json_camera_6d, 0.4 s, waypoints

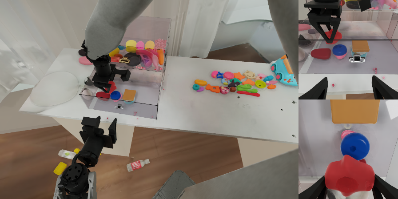R -184 -61 668, -3 56 83, -17 81 -55, 59. L -157 77 548, 17 -65 75, 99 13 -10, 61. Base. Head -45 55. Camera 597, 0 -57 -82
{"right": {"position": [-0.184, -0.061, 0.668], "rotation": [0.985, 0.157, -0.074, -0.172, 0.814, -0.555], "gripper": 0.059}, "left": {"position": [-0.157, 0.077, 0.548], "rotation": [0.034, -0.751, -0.659, 0.986, 0.135, -0.103], "gripper": 0.061}, "base": [0.000, 0.000, 0.000], "head": [-0.784, 0.963]}

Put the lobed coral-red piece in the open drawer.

{"right": {"position": [-0.224, -0.050, 0.680], "rotation": [0.985, 0.160, -0.062, -0.166, 0.806, -0.568], "gripper": 0.053}, "left": {"position": [-0.157, 0.077, 0.548], "rotation": [0.035, -0.752, -0.658, 0.985, 0.136, -0.103], "gripper": 0.063}, "base": [0.000, 0.000, 0.003], "head": [-0.781, 0.963]}
